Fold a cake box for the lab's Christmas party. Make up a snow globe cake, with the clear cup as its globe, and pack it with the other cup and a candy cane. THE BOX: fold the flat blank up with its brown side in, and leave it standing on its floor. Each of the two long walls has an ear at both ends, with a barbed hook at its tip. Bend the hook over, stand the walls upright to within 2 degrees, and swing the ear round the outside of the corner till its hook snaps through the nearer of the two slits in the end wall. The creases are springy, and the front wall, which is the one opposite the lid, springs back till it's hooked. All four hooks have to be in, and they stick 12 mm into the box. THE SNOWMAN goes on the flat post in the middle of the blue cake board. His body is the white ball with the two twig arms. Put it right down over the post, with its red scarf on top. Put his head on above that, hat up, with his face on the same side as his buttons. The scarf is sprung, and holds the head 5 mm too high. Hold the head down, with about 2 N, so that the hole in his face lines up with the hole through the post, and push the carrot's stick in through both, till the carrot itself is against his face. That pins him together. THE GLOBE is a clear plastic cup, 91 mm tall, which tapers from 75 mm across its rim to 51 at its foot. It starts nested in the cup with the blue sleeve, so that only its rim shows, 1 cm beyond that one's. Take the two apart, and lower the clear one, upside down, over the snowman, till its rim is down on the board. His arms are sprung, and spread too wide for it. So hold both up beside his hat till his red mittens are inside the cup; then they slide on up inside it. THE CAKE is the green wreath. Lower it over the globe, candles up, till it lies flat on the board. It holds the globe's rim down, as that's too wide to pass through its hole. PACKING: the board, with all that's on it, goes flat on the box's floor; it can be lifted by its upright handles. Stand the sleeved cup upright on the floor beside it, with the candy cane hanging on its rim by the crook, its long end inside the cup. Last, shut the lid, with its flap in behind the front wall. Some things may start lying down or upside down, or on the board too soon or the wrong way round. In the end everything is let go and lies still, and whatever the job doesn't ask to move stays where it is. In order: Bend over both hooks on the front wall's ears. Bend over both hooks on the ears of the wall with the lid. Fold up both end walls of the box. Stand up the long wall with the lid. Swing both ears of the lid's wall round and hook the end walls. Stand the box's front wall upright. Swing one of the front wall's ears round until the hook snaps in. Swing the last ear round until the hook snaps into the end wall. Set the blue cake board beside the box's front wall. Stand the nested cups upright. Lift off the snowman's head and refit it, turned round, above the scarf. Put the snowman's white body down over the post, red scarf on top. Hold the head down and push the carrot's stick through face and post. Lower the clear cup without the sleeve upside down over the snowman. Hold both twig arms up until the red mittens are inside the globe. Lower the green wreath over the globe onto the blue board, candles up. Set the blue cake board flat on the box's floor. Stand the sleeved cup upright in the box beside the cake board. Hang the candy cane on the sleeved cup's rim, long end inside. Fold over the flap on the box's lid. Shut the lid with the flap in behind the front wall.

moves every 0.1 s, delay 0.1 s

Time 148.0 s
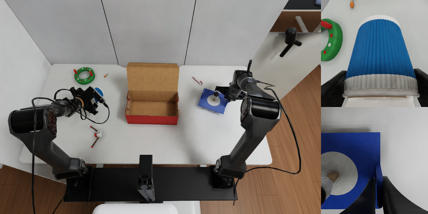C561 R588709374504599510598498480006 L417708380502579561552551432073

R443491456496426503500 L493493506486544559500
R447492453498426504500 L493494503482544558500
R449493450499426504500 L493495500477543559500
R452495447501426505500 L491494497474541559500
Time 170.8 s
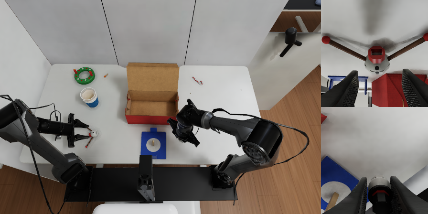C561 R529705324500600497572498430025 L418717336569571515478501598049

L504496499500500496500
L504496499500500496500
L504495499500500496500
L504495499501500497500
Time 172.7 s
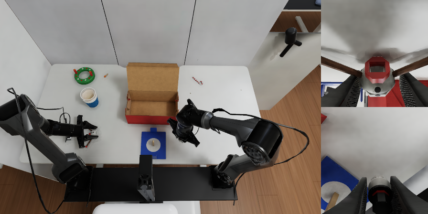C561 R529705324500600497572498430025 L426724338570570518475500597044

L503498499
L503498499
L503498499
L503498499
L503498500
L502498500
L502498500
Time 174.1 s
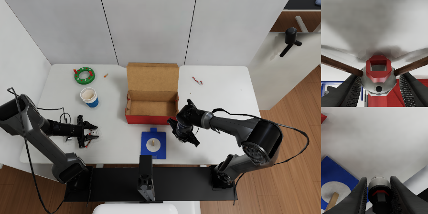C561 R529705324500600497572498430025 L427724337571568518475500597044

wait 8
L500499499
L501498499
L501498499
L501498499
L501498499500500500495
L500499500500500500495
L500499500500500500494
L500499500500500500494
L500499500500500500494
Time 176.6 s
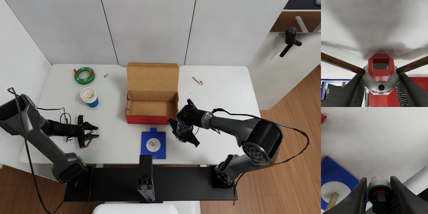C561 R529705324500600497572498430025 L428723337571568518475500597034

L499497499
L500494499
L500492500
L500491500
L500494499
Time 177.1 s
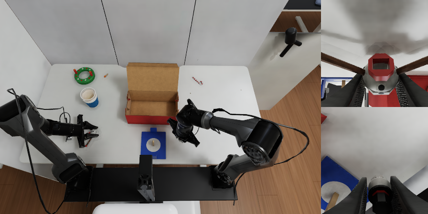C561 R529705324500600497572498430025 L428721338571568518475500597034

L500497499
hold
hold
hold
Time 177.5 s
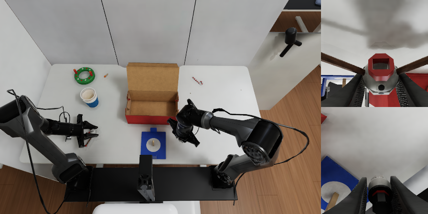C561 R529705324500600497572498430025 L428720337571568518476500597034

L500489499500502502500
L501478500501504504500
L504477500507516513500
L508482501512528522500
L509487504517537530500
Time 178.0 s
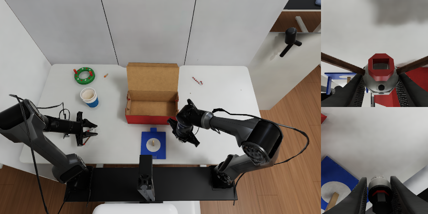C561 R529705324500600497572498430025 L430714336566574512491493599034

L507489508521540534500
L506489510524541534500
L507488511527541533500
L509487513529542531500
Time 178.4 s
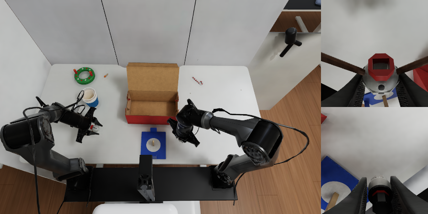C561 R529705324500600497572498430025 L434710337539592505544476587034

L511487513531542529500
L515487511533542525500
L518486512535542523500
L523485512536543519500
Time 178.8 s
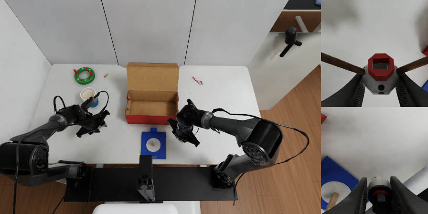C561 R529705324500600497572498430025 L439707337518596522585474545034

L527483512537544516500
L534483509538546511500
L540482507538548507500
L546483504536549504500
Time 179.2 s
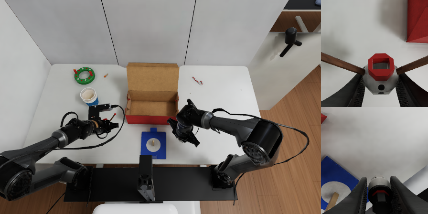C561 R529705324500600497572498430025 L447704338520586546598483488034

L551483501535550504500
L557485496534551503500
L562488491533552503500
L563493486526549499500
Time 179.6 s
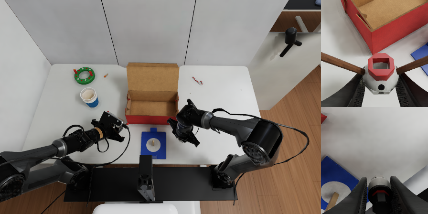C561 R529705324500600497572498430025 L462701337546570555576502435034

L563496482519546496500
L564501477509544491500
L566501474502543487500
L565502474496541483500
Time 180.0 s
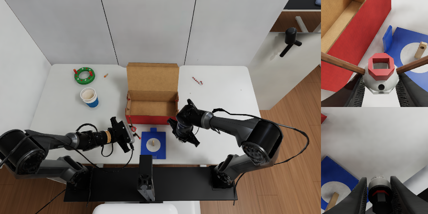C561 R529705324500600497572498430025 L480705330570563533535510407034

L562503473491540481500
L543509481492528485500
L525514488495516489500
L512509496498507493500
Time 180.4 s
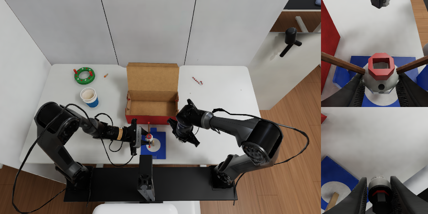C561 R529705324500600497572498430025 L495710323584554500502498400034

L508501501501503495500
L507495505501500495500
L506494504501500495500
L506494504501500495500
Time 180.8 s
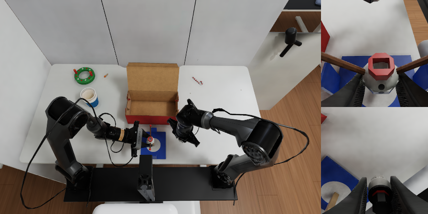C561 R529705324500600497572498430025 L495712322584554498499498400034

L506494504501499495500
L506494504500499496500
L505494504500499496500
L505494504500500496500
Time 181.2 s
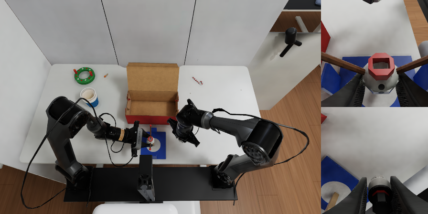C561 R529705324500600497572498430025 L496712323584554498499498400034

L505494504500500496500
L505494503500500496500
L505494503500500496500
L505494503500500496500
L505494503500500496500
L505494503500500496500
L505494503500500496500
L504495502500500497500
L503497501
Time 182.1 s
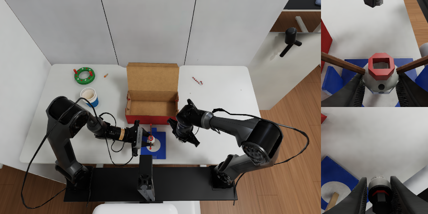C561 R529705324500600497572498430025 L496710323586551499499499400034

hold
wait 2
L504501499
L508502499499501499500
L507502500
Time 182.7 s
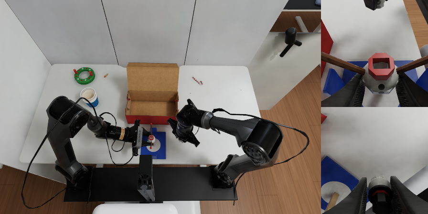C561 R529705324500600497572498430025 L497711323586551498499498400034

L505501500
L502504501
L501509501
L501512501
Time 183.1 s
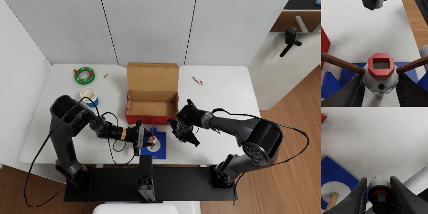C561 R529705324500600497572498430025 L498712323586551497498496400034

L501513502
L501515502
L502517502
L501519502
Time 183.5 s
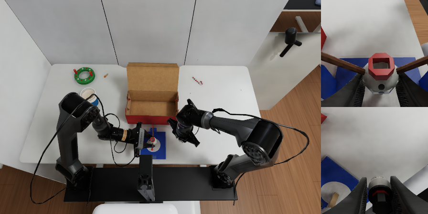C561 R529705324500600497572498430025 L498717323586551497499496400034

L501520502
L501516502
L501513501
L501507501
